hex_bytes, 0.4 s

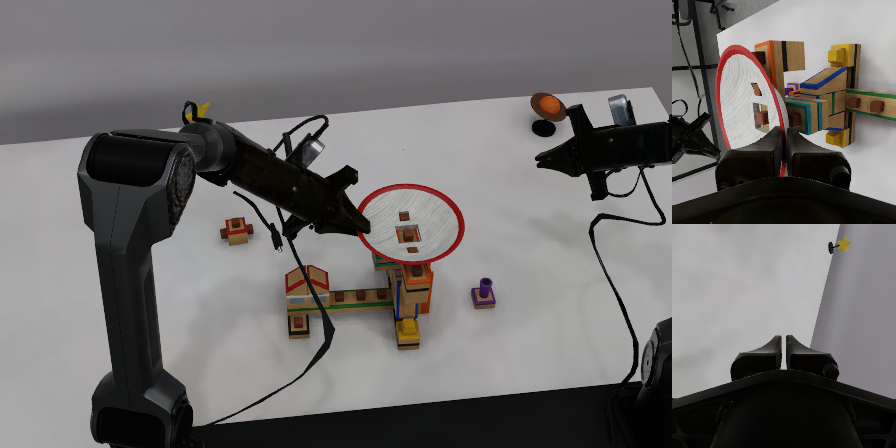R 318 879 949, -69 58 44, -35 -80 49, 4. L 29 856 791, 79 62 1, -62 79 -1, 3. Camera 1047, 0 73 68, 100 0 0

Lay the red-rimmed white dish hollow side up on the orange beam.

800800800800800800F8A8037FB800800800800C1D
